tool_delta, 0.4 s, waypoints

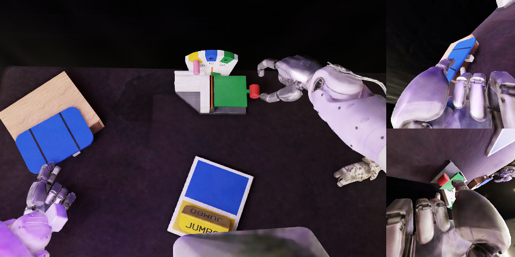R 186 957 449, -47 88 1, -1 1 -100, 50, tips -61 -64 200, -56 -121 199, -28 -77 100, -9 -79 93, 10 -87 83. L -337 968 234, 28 5 96, 2 100 -6, 28, tips -49 78 196, -48 115 197, -23 75 103, -3 77 97, 16 85 87. Camera 1050, 0 95 33, 100 0 0

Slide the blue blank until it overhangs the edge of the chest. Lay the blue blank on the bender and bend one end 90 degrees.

R500500500500500500503t500499500i500500500 L500508505502493503501
